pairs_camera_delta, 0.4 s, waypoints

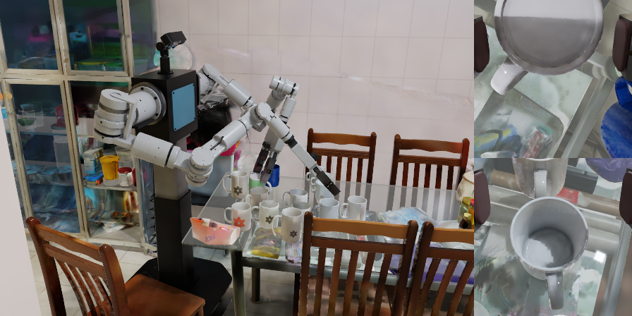R 400 121 1821, 66 69 29, 7 33 -94, 101. L 115 85 2126, -35 90 25, -22 -34 92, 102. Camera 912, 0 -94 -34

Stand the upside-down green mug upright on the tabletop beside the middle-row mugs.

L: position x=-9 y=+29 z=+5 rotation rx=-0.1 ry=-0.2 rz=-0.5 grip=-1
